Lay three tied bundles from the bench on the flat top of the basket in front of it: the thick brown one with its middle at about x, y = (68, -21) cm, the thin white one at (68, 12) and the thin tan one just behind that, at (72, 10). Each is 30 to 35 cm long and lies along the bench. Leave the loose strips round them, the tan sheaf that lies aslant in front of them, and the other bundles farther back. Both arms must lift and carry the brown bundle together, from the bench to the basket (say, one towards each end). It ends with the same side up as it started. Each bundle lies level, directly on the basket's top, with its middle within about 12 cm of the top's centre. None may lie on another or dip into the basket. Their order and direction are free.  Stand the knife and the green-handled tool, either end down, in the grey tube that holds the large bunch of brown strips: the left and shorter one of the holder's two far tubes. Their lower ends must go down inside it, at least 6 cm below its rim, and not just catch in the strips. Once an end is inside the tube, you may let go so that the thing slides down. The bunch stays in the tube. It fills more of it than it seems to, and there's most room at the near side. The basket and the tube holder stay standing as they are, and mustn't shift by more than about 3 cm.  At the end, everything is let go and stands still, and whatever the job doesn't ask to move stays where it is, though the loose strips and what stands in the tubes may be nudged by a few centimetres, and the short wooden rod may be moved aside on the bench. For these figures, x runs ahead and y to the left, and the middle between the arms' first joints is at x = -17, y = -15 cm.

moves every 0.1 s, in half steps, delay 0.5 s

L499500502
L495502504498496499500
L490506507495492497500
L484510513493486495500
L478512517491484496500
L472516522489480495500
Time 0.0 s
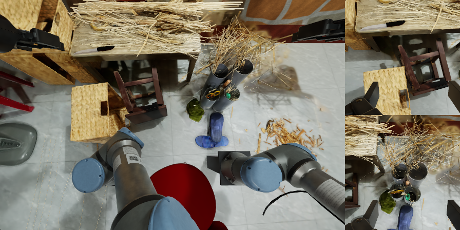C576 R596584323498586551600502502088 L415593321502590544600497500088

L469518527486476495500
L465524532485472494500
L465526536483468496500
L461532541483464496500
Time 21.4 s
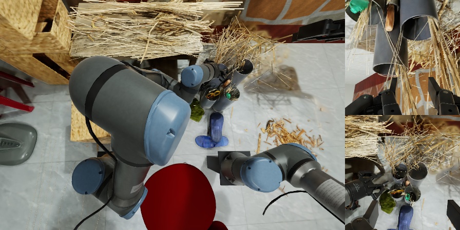C576 R596584323497586551600502502088 L569671353561563548438500579042

L365474642504504542500
L344468640502508546500
L326462631498510548500
L309456620495512548500
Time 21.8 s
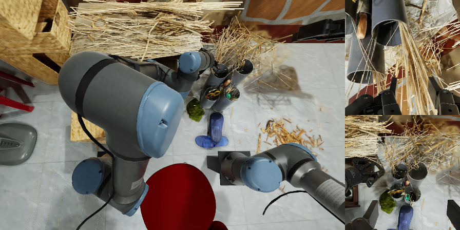C576 R596584323497586551600502502088 L559671369551569551439487578042

L299448603492514546500
L292442585488516545500
L292436565484518543500
L297434544482518539500
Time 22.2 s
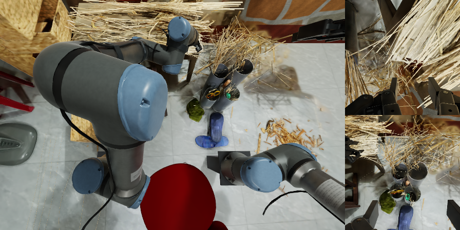C576 R596584323497586551600502502088 L533666395532580551448470580042

L305432526480518535500
L319434509479518529500
L339438498480518525500
L362444490482516519500
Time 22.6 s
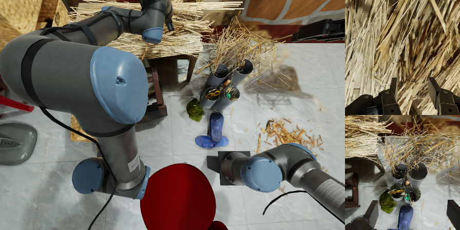C576 R596584323497586551600502502088 L491656414509590542469462587042

L389454487484512516500
L418464488487508511500
L450476491493506507500
L478488497
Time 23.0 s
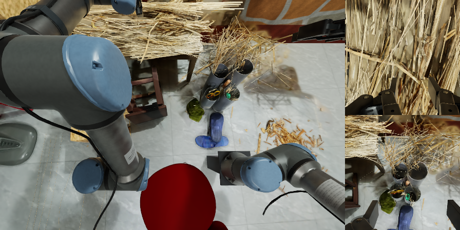C576 R596584323497586551600502502088 L461645417496595531485469594042

L494496498
hold
hold
hold
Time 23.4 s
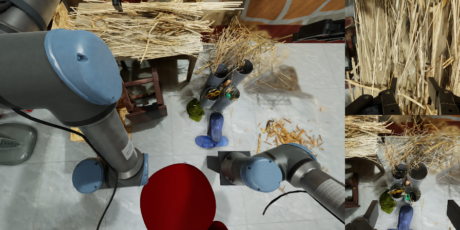C576 R596584323497586551600502502088 L442637415489597522494477597042

hold
L476528493497498498500
L419598465487494494500
L358676424476490488500
L330722384468488482500
L349704371471488482500
L401642398479490485500
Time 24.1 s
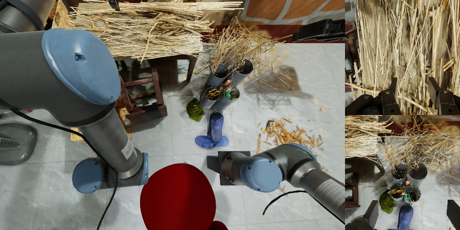C576 R596584323497586551600502502088 L439637414488597521495478597042

L458568448490496493500
L492520487
L503504500
hold
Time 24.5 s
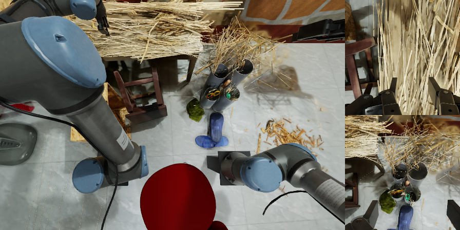C576 R596584323497586551600502502088 L412672396497600504487496599042

hold
hold
hold
hold
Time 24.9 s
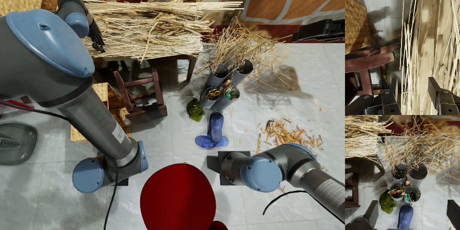C576 R596584323497586551600502502088 L406680390500600500485500599042

hold
L500510500
L498520499
L498526499
L498524499
L498520499
L498520499
L498518499
L498516499
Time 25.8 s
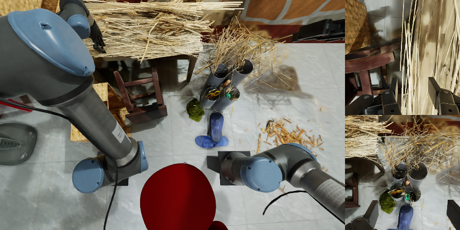C576 R596584323497586551600502502088 L407682390500600500485500599042

L498514499
L498512499
L500510500
L500510500
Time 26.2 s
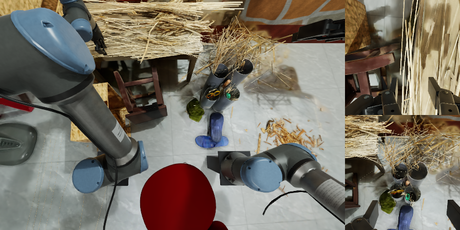C576 R596584323497586551600502502088 L407687389500600500485500599042

L500510500
L498510499
L498508499
L500508500
